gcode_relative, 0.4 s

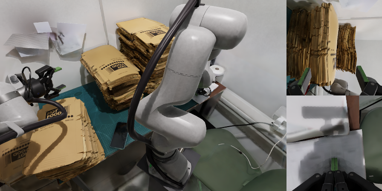R 38 -829 19, -6 -24 -97, -93 36 -3, 0. L 539 -224 318, 15 -97 -20, 4 -20 98, 91. Camera -122 4 795, 42 -55 -72, -79 -61 0

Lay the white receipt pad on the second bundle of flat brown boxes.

T1 G91 G1 X-11.5 Y4.5 Z0.7 A0.2 B-0.2 C-0.1 S0.0
T2 G91 G1 X0.0 Y0.0 Z0.0 A0.0 B0.0 C0.0 S90.5
